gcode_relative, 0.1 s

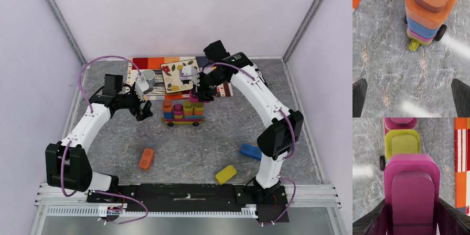R 345 -59 224, 11 58 -81, 99 -1 13, 41. L 330 160 160, 40 -70 -59, -87 -50 0, 75. Camera -167 8 951, 49 3 -87, 1 -100 -3

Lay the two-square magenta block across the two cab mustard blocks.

T1 G91 G1 X-0.9 Y2.5 Z-8.0 A-0.7 B1.1 C0.4 S23.9
T2 G91 G1 X0.2 Y1.0 Z-1.9 A-0.5 B-0.6 C0.6 S74.5
